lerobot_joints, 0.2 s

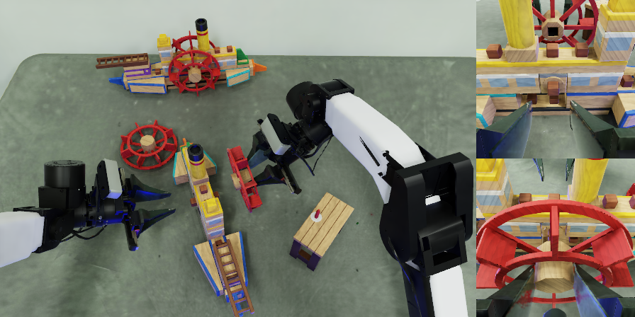R joints 20 134 118 -71 -53 -90, 398 -25 100, -26 75 -61, 94 33 1, 31. L joints -5 98 41 12 58 42, 347 127 85, 31 -87 -38, -94 -33 -1, 32. Camera 5 -8 708, 58 0 -81, 1 -100 0
{"right_j1.pos": 19.5, "right_j2.pos": 133.9, "right_j3.pos": 117.6, "right_j4.pos": -70.9, "right_j5.pos": -52.6, "right_j6.pos": -90.2, "right_grip.pos": 36, "left_j1.pos": -4.7, "left_j2.pos": 97.5, "left_j3.pos": 41.4, "left_j4.pos": 12.3, "left_j5.pos": 57.7, "left_j6.pos": 41.5, "left_grip.pos": 37}

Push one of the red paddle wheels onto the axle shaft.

{"right_j1.pos": 19.6, "right_j2.pos": 134.1, "right_j3.pos": 117.9, "right_j4.pos": -71.3, "right_j5.pos": -52.7, "right_j6.pos": -90.2, "right_grip.pos": 0, "left_j1.pos": -4.9, "left_j2.pos": 97.6, "left_j3.pos": 41.4, "left_j4.pos": 12.3, "left_j5.pos": 57.9, "left_j6.pos": 41.2, "left_grip.pos": 38}
